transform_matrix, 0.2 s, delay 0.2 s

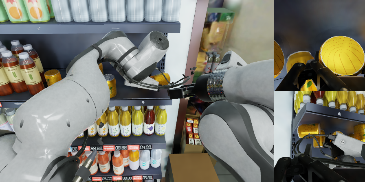R 396 -48 142, 66 49 -56, -58 82 3, 88. L 604 171 49, 55 40 -73, -29 91 28, 65. Camera -108 2 474, 81 16 -57, 19 -98 0
right matrix: -0.475 -0.578 0.663 0.396 -0.303 0.815 0.493 -0.048 -0.826 0.033 -0.563 0.142; gripper: 0.088
left matrix: -0.784 -0.294 0.547 0.604 -0.062 0.913 0.403 0.171 -0.618 0.282 -0.734 0.049; gripper: 0.065

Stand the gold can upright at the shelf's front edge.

right matrix: -0.682 -0.477 0.554 0.428 -0.054 0.789 0.612 -0.040 -0.729 0.387 -0.564 0.144
left matrix: -0.665 -0.025 0.747 0.566 0.256 0.931 0.259 0.147 -0.702 0.364 -0.613 0.068; gripper: 0.025
